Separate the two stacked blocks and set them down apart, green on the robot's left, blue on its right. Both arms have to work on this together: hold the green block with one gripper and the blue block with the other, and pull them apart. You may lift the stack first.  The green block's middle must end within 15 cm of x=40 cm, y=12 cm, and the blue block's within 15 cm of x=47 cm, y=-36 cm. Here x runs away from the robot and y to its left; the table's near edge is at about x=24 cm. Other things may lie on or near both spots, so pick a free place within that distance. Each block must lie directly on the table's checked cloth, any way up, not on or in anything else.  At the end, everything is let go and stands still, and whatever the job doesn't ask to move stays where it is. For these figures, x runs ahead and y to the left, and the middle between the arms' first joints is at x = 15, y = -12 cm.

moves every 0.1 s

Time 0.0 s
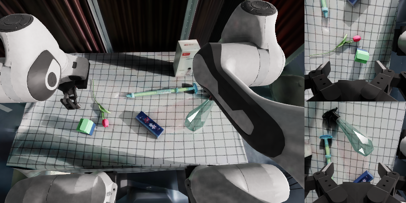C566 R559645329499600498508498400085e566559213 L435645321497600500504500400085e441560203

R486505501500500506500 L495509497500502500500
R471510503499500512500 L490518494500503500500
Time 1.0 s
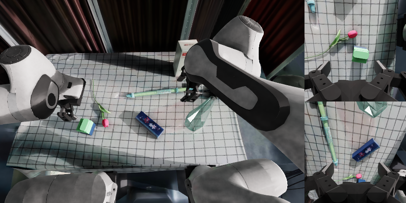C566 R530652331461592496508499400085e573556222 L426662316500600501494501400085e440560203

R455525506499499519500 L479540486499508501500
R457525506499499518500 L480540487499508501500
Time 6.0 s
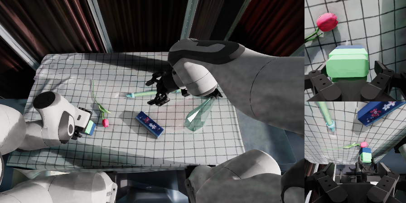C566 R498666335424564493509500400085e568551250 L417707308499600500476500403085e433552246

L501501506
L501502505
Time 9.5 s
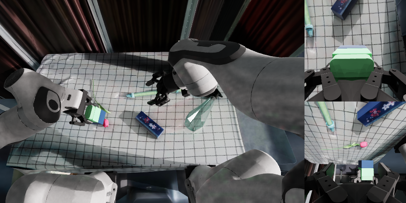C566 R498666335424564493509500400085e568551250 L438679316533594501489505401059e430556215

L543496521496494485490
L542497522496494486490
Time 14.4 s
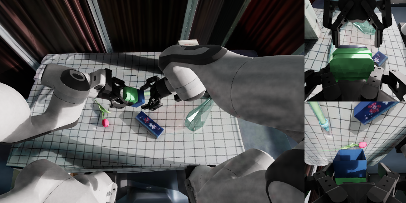C566 R490672332424564493508498400085e564552254 L480671333574567507509500400059e427552239

R484512510502500502500
R484511510503499502500
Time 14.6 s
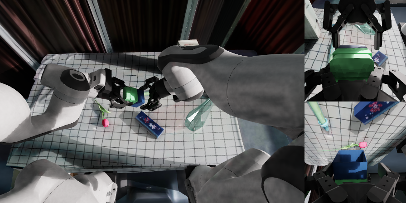C566 R489673332423564493508498400085e563552255 L480671333574567507509500400059e427552239

R483511510502499502500
R484510510
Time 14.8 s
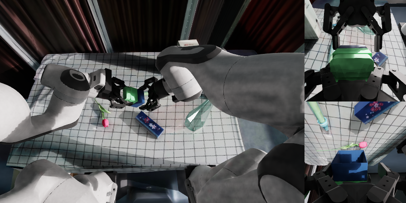C566 R488673332423564493508499400085e562552256 L480671333574567507509500400059e427552239

R487509510
R489508510
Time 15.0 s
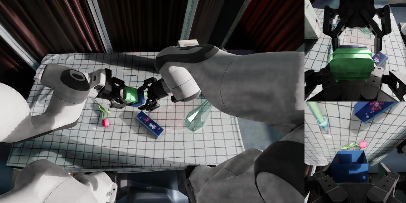C566 R487674332423564492509498400085e562552257 L480671333574567507509500400059e427552239

R490507510
R491506510503500501500
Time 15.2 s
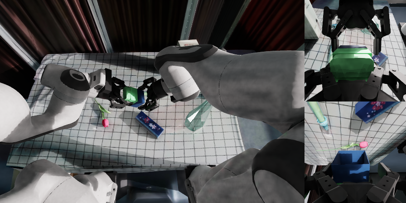C566 R487674333423563493508499400085e561552258 L480671333574567507509500400059e427552239

R492506508
R495505506
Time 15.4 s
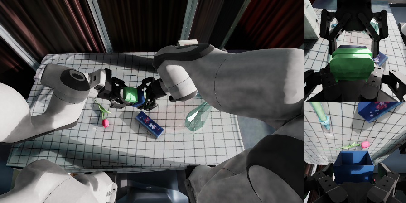C566 R485675334423563493509500400085e560552259 L480671333574567507509500400059e427552239

R498502503
R500500502
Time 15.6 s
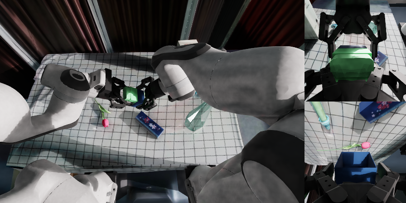C566 R485676334423563493509500400085e559553260 L480671333574567507509500400059e427552239

R502498501
R502497500
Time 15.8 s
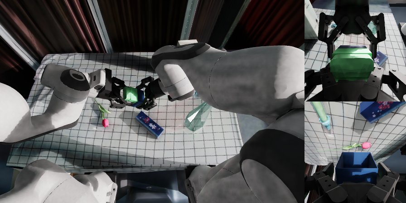C566 R485676334423563493509501400085e558553261 L480671333574567507509500400059e427552239

R502497499
R502497499
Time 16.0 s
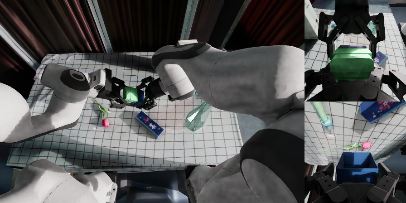C566 R485676335423563494509501400085e558553261 L480671333574567507509500400059e427552239

R501497498
R501497498
R500497497
R500497497
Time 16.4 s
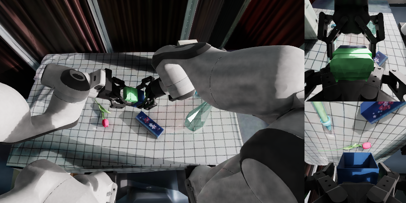C566 R485676335423563494509501400085e558553261 L481671333574567507509500400059e427552239

R501497497500500501460
R501498498500500501460
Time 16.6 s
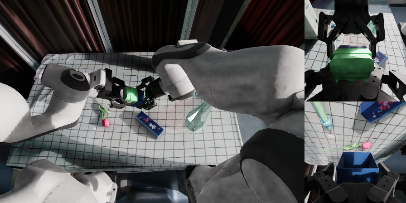C566 R485676335423563494509501400077e558553261 L481671333574567507509500400059e427552239

R501498498500500501460
R501498498500500501460
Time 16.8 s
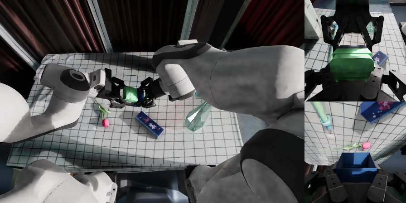C566 R485676335423563494509501400059e559553261 L480671334574567507510500400059e427552239

R502499498500500501460 L500498498
R503500498500500501460 L498497498
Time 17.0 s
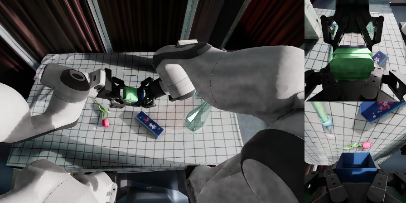C566 R485676335423563494509501400059e559553261 L480671334574567507509500400059e427552239

R506503499500500501460 L494493498
R507505499 L490491498
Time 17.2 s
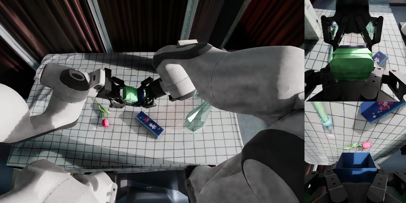C566 R486676335423563494509501400059e559553260 L480670333574567507509500400059e426552238

R508507499 L488489498
R508507499 L488490498
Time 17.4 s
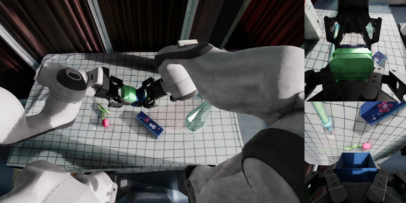C566 R486677335423563494508502400059e559553261 L479669334574567507510500400059e426552237

R506507499 L489491497
R505507499 L490493497
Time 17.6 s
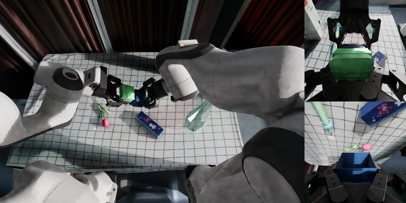C566 R488677335423563495508502400059e559553261 L477667334574567508510500401059e425553235

R505507499 L491494496
R505507500 L491495496
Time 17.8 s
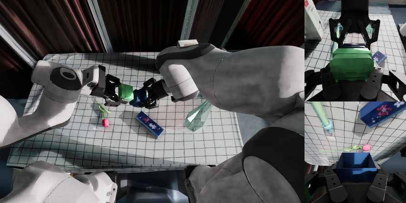C566 R488678335423563495508502400059e559553261 L476666334574567508510500401059e424553234

R504507500 L492496496
R503506500 L494498496
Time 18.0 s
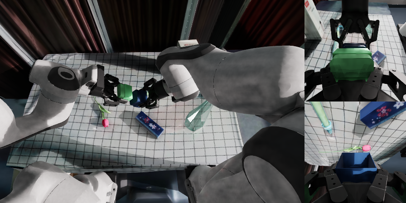C566 R489678335423563495508502400059e559553261 L475665334574567508510500401059e424553233

R502506500 L496500496
R502506500 L497501496
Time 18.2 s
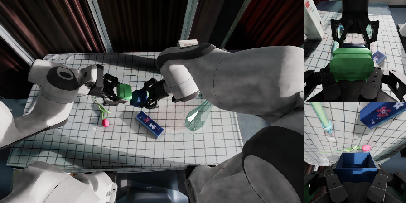C566 R489678334423563495508502400059e559553261 L475665334574567508510500401059e424553233

R502505500 L497502496
R501505501 L498502497
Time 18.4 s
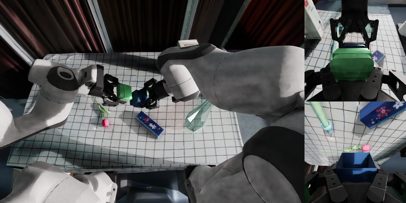C566 R489678334423563495508502400059e559553261 L475665333574567507510500400059e424553233

R501505501 L498501498
R501506501 L499501498
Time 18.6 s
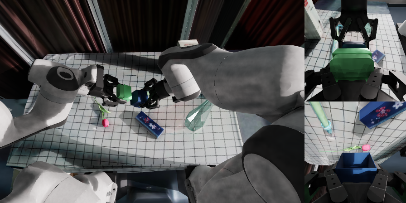C566 R489678334422562495508502400059e559553261 L474665333574567507509500400059e424553233

R500506501
R498505501
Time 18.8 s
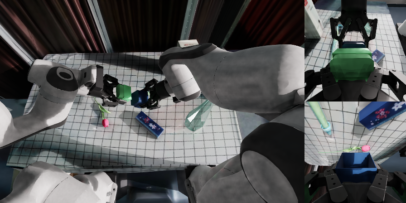C566 R490679334422562494508501400059e559553262 L474665333574567507509500400059e424553233

R497502502
R497500502
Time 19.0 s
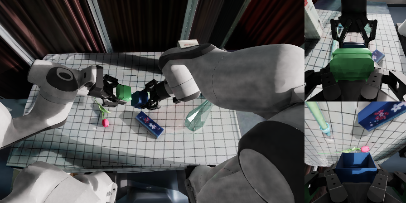C566 R490680334422563494509501400059e559553262 L474665333574567507509500400059e424553232

R497498503
R498498504
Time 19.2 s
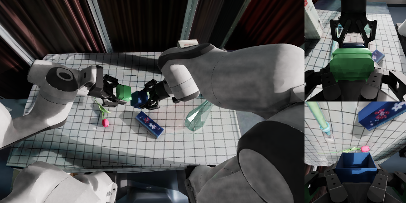C566 R489679334422562494509501400059e558553262 L474665333574567507509500400059e423553232

R499499503
hold
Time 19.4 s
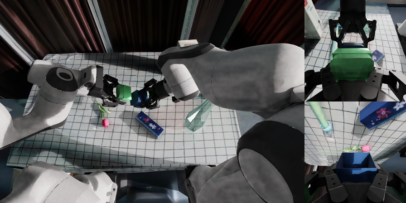C566 R489679335422562494509501400059e558553262 L474665333574567507509500400059e423553232

hold
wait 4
R514503499500501492490 L495511495500500506490
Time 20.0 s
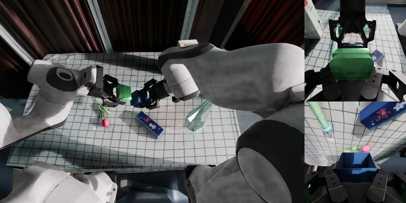C566 R489679335422562494509501400059e558553262 L474665333574567507509500400059e423553232

R527507498500501486490 L491522489499500512490
R540510495501500479490 L487532484499500518490
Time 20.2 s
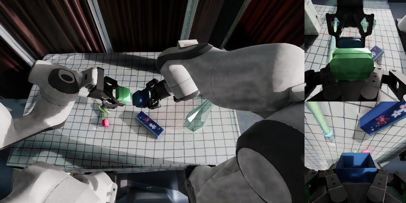C566 R493682336427568494508500400059e558553262 L472669331569572505508499400059e424553232

R546508492502500476490 L486536480499499521490
R549505489502500476490 L484538479499499522490
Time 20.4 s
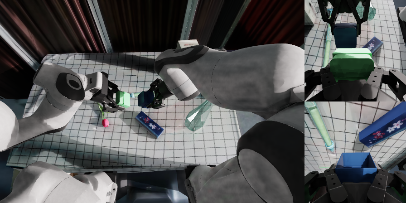C566 R499685336437577493509499400059e559553262 L471674328561579504508499400059e425553232

R550502487503501476490 L482538479499499523490
R550501486504501476490 L480538479499499523490
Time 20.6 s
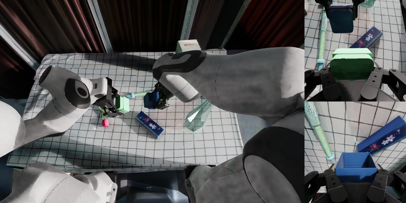C566 R506687336447585493509498400059e560552260 L469680324551586504508499400059e427553231

R551501486505501476490 L480539480499499523490
R549505486505501477490 L481542482499499523490
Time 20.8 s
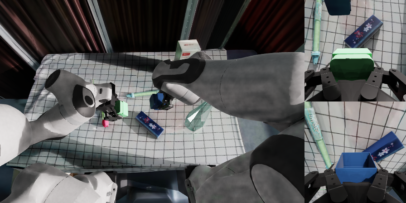C566 R513688335459591494509498400059e561552257 L466685321541591504508500400059e429552231

R547508487505501477490 L481545484498499523490
R542516488505500477490 L483550487497499524490
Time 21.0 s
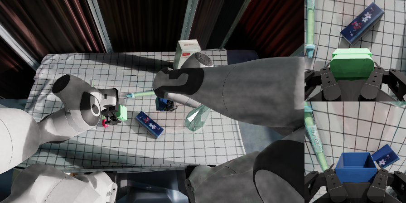C566 R520691334470595495508498400059e561552256 L464690318531595504509502400059e431552232

R538523490505500476490 L484554490496499524490
R528529492505500477490 L487555494496499524490
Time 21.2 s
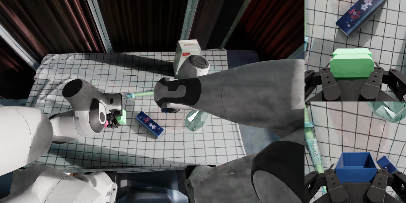C566 R525694333482598497508498400059e561552256 L463696316519598504509502400059e435551237

R519532494504500479490 L490553497496499522490
R511531497503500483490 L493546499496499517490
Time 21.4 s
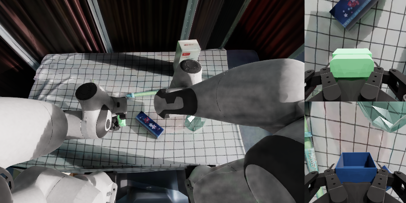C566 R528698332493600498508499400059e559552259 L461702315508600503509503400059e440551244

R505529499503500489490 L496539501496499510490
R503524502503500494490 L498532504496499505490
